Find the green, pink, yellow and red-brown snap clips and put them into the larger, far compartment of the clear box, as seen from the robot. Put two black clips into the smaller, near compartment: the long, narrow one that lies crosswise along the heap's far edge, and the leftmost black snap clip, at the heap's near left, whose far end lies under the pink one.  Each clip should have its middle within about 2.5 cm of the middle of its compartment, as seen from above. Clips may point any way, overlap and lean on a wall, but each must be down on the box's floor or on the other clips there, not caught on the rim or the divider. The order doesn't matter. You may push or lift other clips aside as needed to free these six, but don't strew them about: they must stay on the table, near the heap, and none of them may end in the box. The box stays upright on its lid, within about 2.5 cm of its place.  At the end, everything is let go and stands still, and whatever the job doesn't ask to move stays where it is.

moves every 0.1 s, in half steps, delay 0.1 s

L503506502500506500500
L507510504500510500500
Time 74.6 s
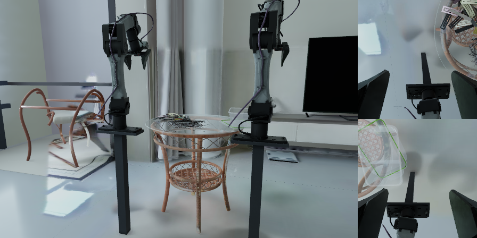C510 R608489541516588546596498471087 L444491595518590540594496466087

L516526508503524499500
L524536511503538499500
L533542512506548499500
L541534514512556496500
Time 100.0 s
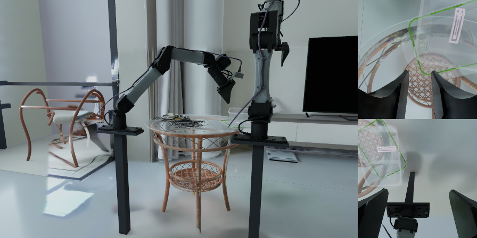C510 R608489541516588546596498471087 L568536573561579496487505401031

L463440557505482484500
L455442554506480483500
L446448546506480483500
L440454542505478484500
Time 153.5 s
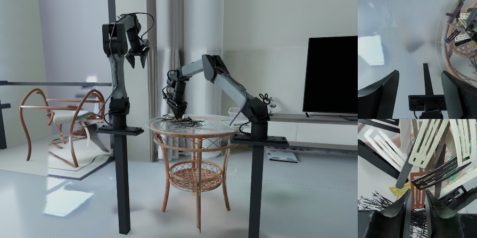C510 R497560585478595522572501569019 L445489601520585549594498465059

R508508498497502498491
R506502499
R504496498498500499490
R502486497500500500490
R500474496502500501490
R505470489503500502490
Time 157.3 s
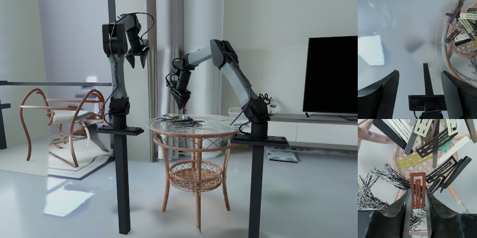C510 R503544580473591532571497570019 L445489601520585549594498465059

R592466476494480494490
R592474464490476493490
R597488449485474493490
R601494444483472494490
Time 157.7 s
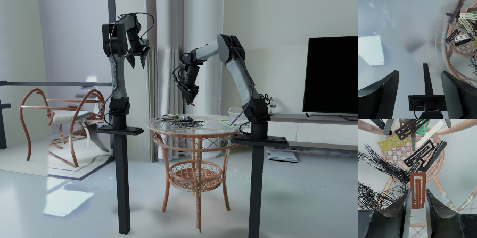C510 R516537581473591533567493574019 L445489601520585549594498465059

R602494442483472494490
R600492441483470494490
R572496447483474496490
R570498443482474495490
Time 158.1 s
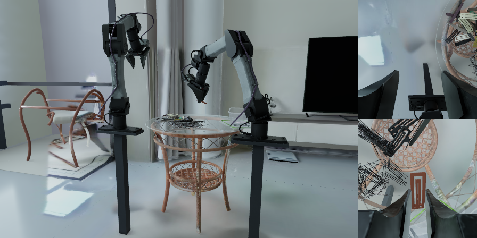C510 R531534578474592529561493579019 L445489601520585549594498465059

R574502441482472495490
R590504434479472496490
R574502441481478497490
R573502442482476498490
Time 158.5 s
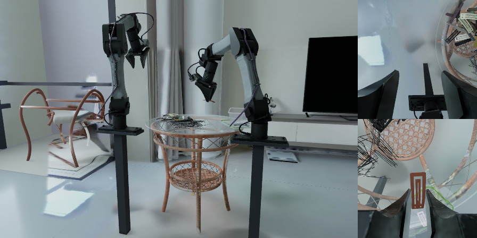C510 R542533575474593525554493584019 L445489601520585549594498465059

R573506438482474498490
R585512431479472499490
R570510440481478500490
R569508442481476500490
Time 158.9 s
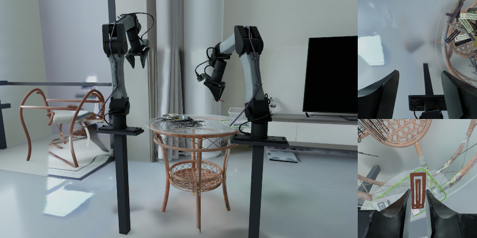C510 R554533572476595521548493588019 L445489601520585549594498465059

R568510439481472500490
R580512432481470500490
R566510435480478501490
R563514436482476502490
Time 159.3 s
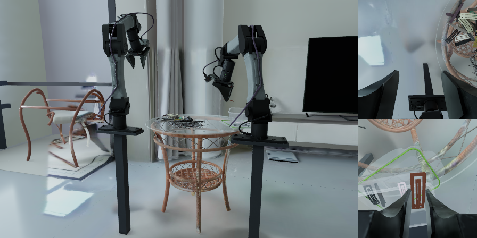C510 R566533570478596518540493591019 L445489601520585549594498465059

R561518435482474502490
R562522433481474504490
R556544436481478504490
R535566442482480505490
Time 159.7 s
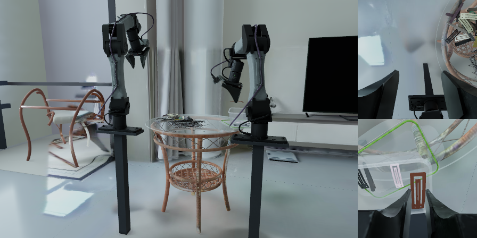C510 R577535567479597514533494594019 L445489601520585549594498465059

R512582448484482506490
R502578468490488508490
R496566483497492508490
R496556488497494508490
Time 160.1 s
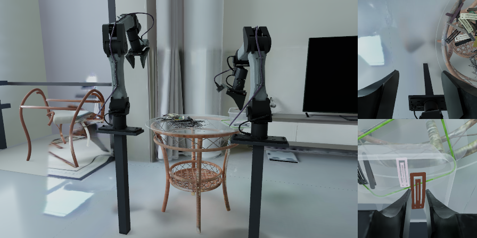C510 R579546562479597508528498596019 L445489601520585549594498465059

R496554483495496508490
R496550483495496508490
R497550479492498509490
R496548476489498510490
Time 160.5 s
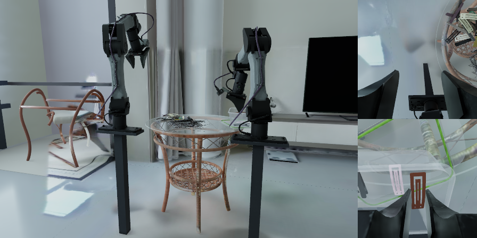C510 R579550563479597511527495596019 L445489601520585549594498465059

R496548473487498508490
R495548471487498508490
R495552468485498509490
R495552468485498509490
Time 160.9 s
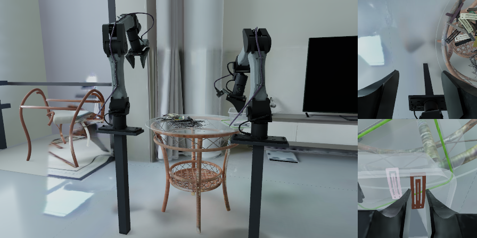C510 R580552564479597512527494596019 L445489601520585549594498465059

R495546471485498509490
R495540468485498509490
R495536468485498509490
R494534465483498508490
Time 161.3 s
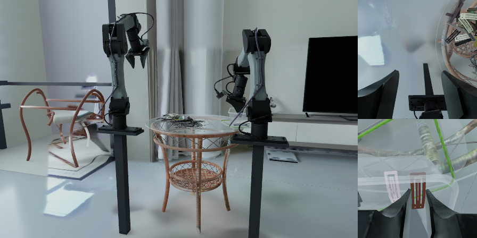C510 R580554564479597512527493596019 L445489601520585549594498465059

R495536463483498508490
R495536463483498508490
R495530468486498507490
R494516480491498506490
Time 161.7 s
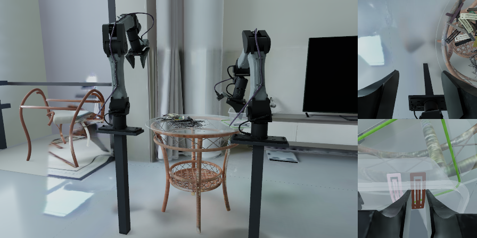C510 R580557561478597508527498596019 L445489601520585549594498465059

R495504490495498504490
R497500493
R500500493
R500500493
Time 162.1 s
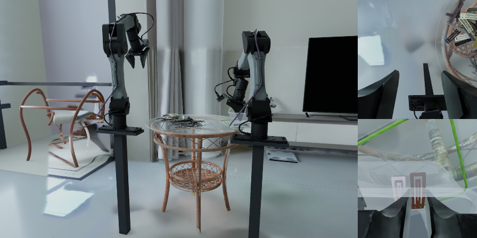C510 R579558561476597507526499597019 L445489601520585549594498465059

R500500493
R500500493
R500500493
R500500496
hold
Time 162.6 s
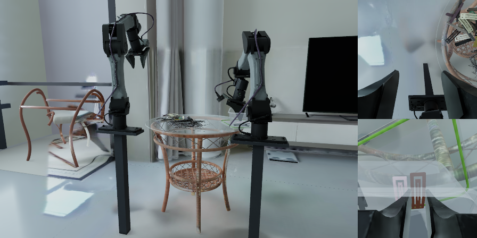C510 R579558560476597506526500597019 L445489601520585549594498465059

hold
hold
hold
hold
R501498503502500501514
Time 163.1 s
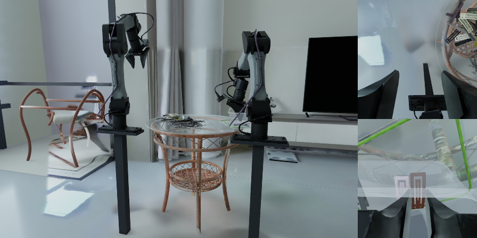C510 R579558560476597505526501597019 L445489601520585549594498465059

R501498503502500501506
hold
hold
hold
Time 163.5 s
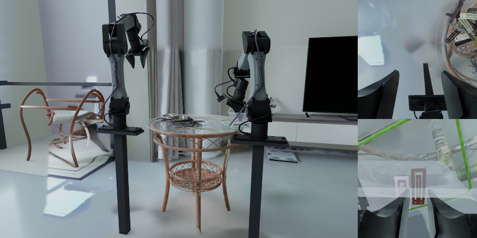C510 R579558560476597505526501597025 L445489601520585549594498465059

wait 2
R499486502
R499472502
R499438502
R500406504
R496384507504502500500
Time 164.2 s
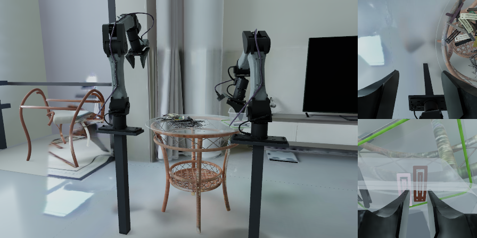C510 R579554561475597504526503596025 L445489601520585549594498465059

R491376499504504500500
R470394495504516500500
R449414493503526502500
R427442498502540504504
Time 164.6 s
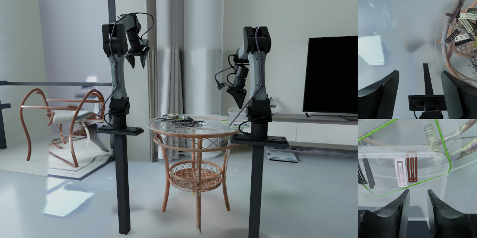C510 R577540563475597507531501595025 L445489601520585549594498465059

R414456508507548504500
R411462516509556504500
R413462527514560504500
R417460544521564501500
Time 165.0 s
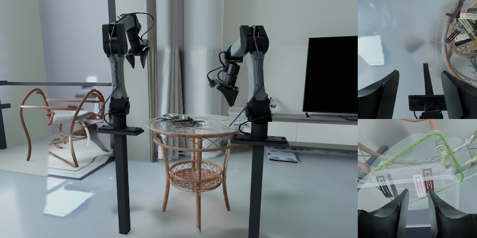C510 R565538561475597506546506589028 L445489601520585549594498465059

R420460553523566501500
R425464561523566498500
R428472563519566496500
R430484567516566494500
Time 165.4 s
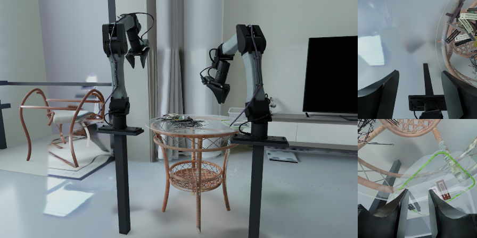C510 R550534564478596516570504572028 L445489601520585549594498465059

R432496565512566493500
R431500563512566493500
R429498559512566493500
R427498550513566494500
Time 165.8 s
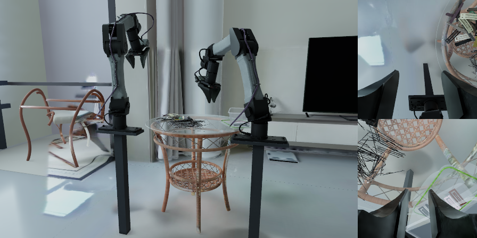C510 R538535572485596522586502551028 L445489601520585549594498465059

R426500545513566494500
R427506536513566494500
R425508535513566494500
R424510532515566495500
